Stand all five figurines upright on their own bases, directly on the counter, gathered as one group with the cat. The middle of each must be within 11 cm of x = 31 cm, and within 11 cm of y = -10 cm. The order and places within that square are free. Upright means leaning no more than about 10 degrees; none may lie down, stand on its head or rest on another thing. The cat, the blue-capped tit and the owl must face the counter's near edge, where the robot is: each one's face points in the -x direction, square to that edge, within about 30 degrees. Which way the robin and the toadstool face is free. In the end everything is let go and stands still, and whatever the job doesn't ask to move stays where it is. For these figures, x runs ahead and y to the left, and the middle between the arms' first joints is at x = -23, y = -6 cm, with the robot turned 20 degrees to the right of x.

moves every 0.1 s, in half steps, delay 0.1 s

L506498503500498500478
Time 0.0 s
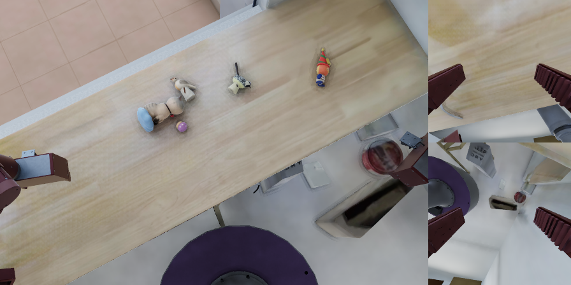C580 R617744287499600499568501573092e682718249 L410744273502600500599498517092e371724215

L511496506500496502478
L551482522503482508493e506472553
L588468537506470515500e529462593
L601470545510470516500
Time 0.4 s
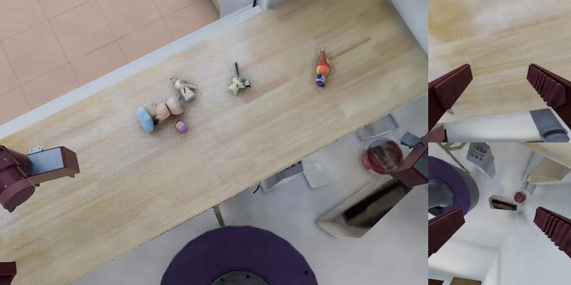C580 R617744287499600499568501573092e682718249 L417741275498600500596502529072e374722222

L608480548512468516500
L613488547512468514500e575466596
L611490546512468514500e570454589
L606494548514468514500
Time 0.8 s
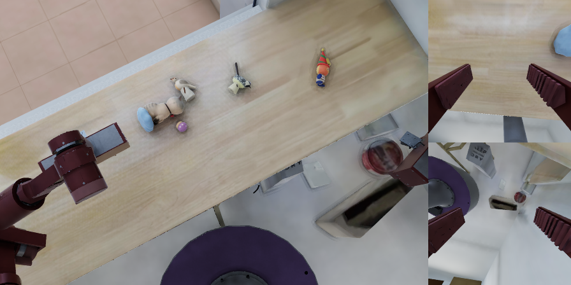C580 R617744287499600499568501573092e682718249 L441738285486599506584508553072e391717243

L613496547514468514500
L613500545514466512500e599454567
L613500547516468512500e594442562
L606504548518468513500
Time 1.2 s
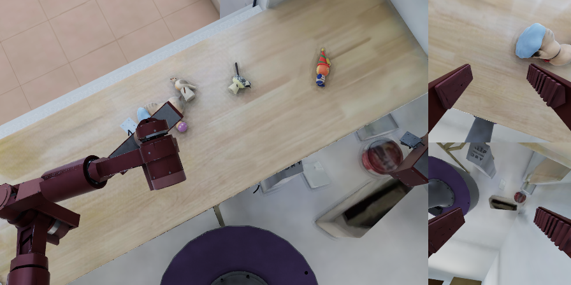C580 R617744287499600499568501573092e682718249 L466738295475596511566508575072e412710257

L609508544518468513500
L594516538517474510500e593456528
L580520532515480508500e574454523
L539520524509488505500
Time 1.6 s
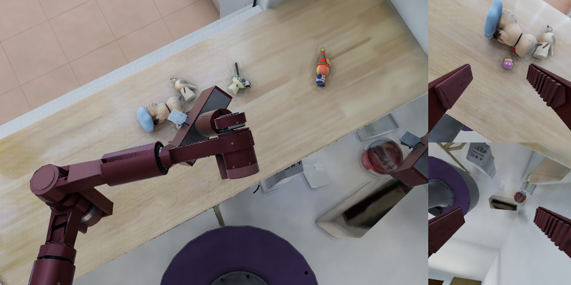C580 R617744287499600499568501573092e682718249 L486741302466593516549503587072e432702264

L510522516506494503500
L499514508
L498502502e495486507
Le495484507
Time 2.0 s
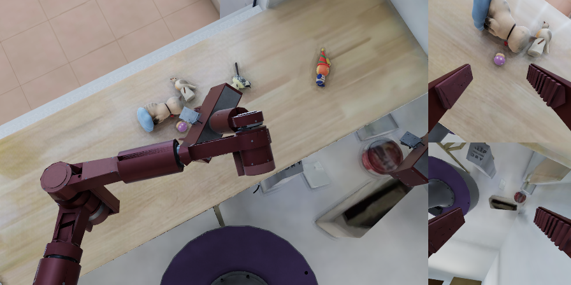C580 R617744287499600499568501573092e682718249 L491745306462591518543500590072e437700265

L495498505
L497500504
L498498502
hold
L493512503500510500481
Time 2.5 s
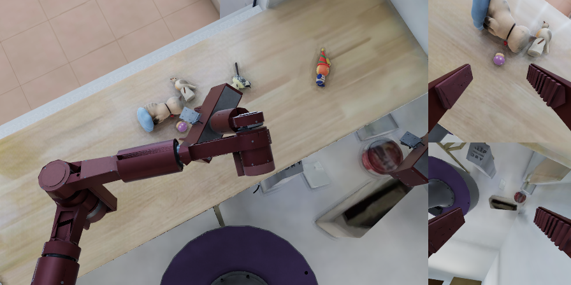C580 R617744287499600499568501573092e682718249 L491745306462591518542500591072e437698266

L490522503500518500481
L483536504500522502493
L479550505500526500500e450506495
L479546507500516500500e460506496
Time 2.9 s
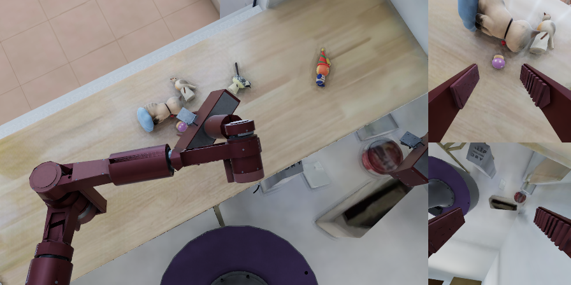C580 R617744287499600499568501573092e682718249 L489749306464591522553500585054e432700265

L480540509
L487530508
L491522505
L496510501500500500464
